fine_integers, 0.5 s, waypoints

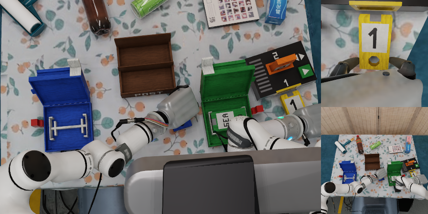R 346 -406 30, 14 10 -99, 28 -96 -5, 54, tips -9 66 129, -8 140 137, -14 92 79, -32 91 75, -51 96 71. L 400 -69 13, 17 10 -98, 42 -91 -2, 55, tips -4 60 136, -3 135 144, 8 87 85, 26 89 81, 44 95 78. Camera 203 -7 1102, 19 -1 -98, -8 -100 0
34579,-40648,2950,-30263,-4212,-2359,5361,-859,6622,12938,-794,13998,13657,-1438,9154,7944,-3222,9110,7458,-5130,9621,7139,40043,-6947,1350,-29931,-6518,-2891,5452,-353,6031,13628,-252,13518,14435,803,8693,8547,2562,8858,8080,4418,9495,7803

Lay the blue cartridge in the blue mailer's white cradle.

36635,-40004,2750,-30366,-4197,-2329,817,-857,6605,12939,-794,13998,13657,-1438,9154,7944,-3221,9110,7458,-5130,9621,7141,39945,-7078,1416,-29970,-6697,-2804,936,-353,6031,13628,-252,13516,14434,803,8693,8547,2564,8857,8087,4418,9495,7803
